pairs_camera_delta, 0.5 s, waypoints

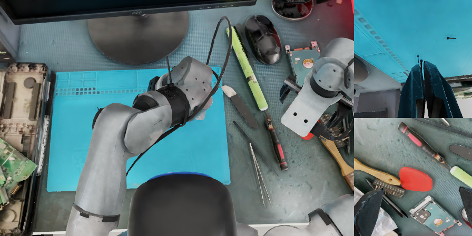R 234 -10 779, -4 42 91, -79 -57 23, 81. L -62 -30 860, -51 23 83, -20 90 -38, 1. Camera 851, 0 -33 -94

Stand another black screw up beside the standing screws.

R: position x=-1 y=-4 z=-2 rotation rx=+0.9 ry=-0.4 rz=+0.3 grip=+1 | L: position x=-15 y=-11 z=+4 rotation rx=+3.3 ry=-3.7 rz=+3.0 grip=-1
